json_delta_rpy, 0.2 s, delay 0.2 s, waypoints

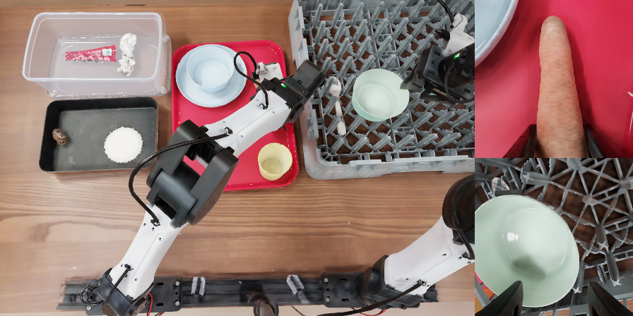R 385 -334 195, 19 18 -97, -37 -90 -24, 44. L 447 -54 20, 50 12 -86, 24 -97 0, 32. Camera 63 31 783, 30 -1 -95, -2 -100 0

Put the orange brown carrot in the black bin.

{"right": {"position": {"x": -29.5, "y": 23.7, "z": 34.4}, "rotation": {"roll": -1.2, "pitch": -2.9, "yaw": 0.4}, "grip": 0.46}, "left": {"position": {"x": 3.9, "y": 0.9, "z": 46.1}, "rotation": {"roll": 0.3, "pitch": 2.4, "yaw": -0.8}, "grip": 0.00}}
